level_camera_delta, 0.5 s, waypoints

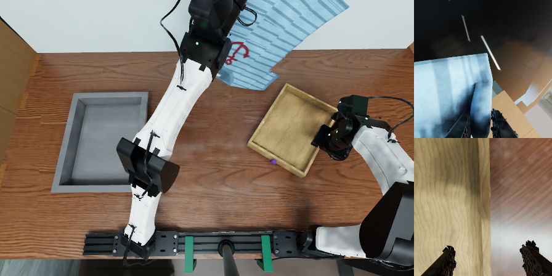R 366 724 237, 11 98 16, 84 0 -54, 44. L 105 247 487, 52 -44 73, 12 -81 -57, 12. Camera 799, -3 94 35, 100 3 0

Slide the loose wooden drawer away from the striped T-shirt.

R500512500500500500501 L500500500500500500488
